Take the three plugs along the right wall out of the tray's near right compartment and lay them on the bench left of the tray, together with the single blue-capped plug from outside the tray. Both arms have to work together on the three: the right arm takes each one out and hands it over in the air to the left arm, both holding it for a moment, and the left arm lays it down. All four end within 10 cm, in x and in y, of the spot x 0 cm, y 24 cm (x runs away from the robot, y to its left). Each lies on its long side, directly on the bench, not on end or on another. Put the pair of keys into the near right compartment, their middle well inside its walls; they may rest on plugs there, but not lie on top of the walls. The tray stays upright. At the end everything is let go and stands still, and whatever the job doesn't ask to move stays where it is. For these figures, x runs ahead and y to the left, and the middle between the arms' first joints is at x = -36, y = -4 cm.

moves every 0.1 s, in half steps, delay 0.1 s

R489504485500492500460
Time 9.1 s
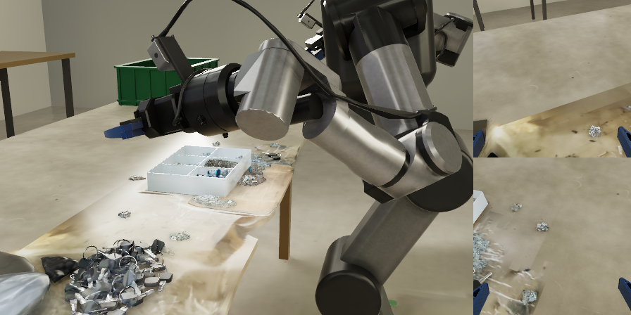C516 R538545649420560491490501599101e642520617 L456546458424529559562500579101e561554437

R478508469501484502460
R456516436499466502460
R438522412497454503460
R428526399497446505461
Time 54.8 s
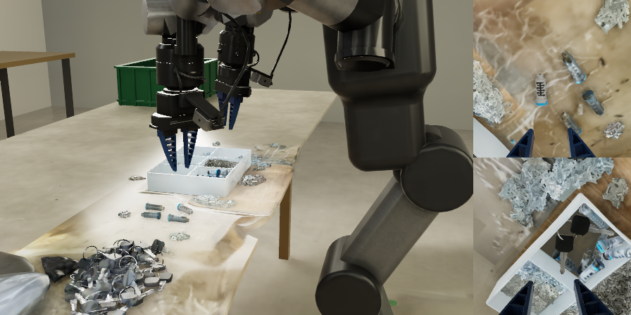C516 R492573584490599503548507413032e536485634 L471575498500600500427500432026e499483441

hold
hold
hold
hold
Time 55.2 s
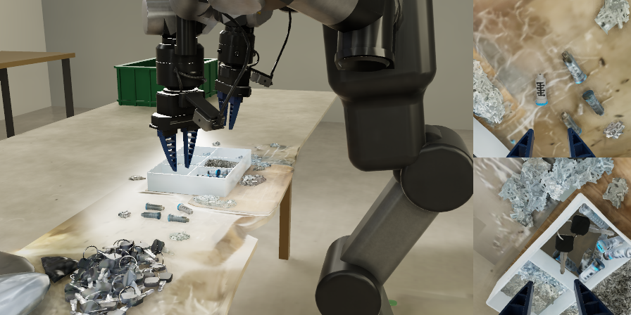C516 R492573584490599503548507413032e536485634 L471575498500600500427501432026e499483441

done
